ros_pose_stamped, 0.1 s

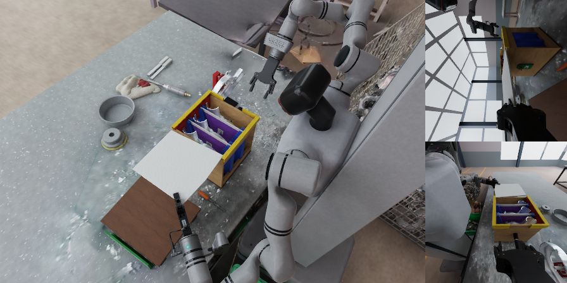R 258 -156 272, 3 64 -77, 100 -4 0, 59. L 268 357 233, 80 -60 1, 1 -1 -100, 5. Camera -27 595 1090, 31 -46 -83, -83 -56 0
right_pose: {position: {x: 0.2585, y: -0.1556, z: 0.2719}, orientation: {x: -0.677, y: -0.652, z: -0.247, w: 0.235}}
right_gripper: {position: 0.0588}
left_pose: {position: {x: 0.2679, y: 0.3568, z: 0.2327}, orientation: {x: -0.314, y: 0.630, z: -0.636, w: 0.316}}
left_gripper: {position: 0.0050}

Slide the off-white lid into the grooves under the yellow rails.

right_pose: {position: {x: 0.2585, y: -0.1555, z: 0.2721}, orientation: {x: -0.676, y: -0.652, z: -0.248, w: 0.236}}
right_gripper: {position: 0.0597}
left_pose: {position: {x: 0.2671, y: 0.3491, z: 0.2322}, orientation: {x: -0.310, y: 0.634, z: -0.635, w: 0.314}}
left_gripper: {position: 0.0000}
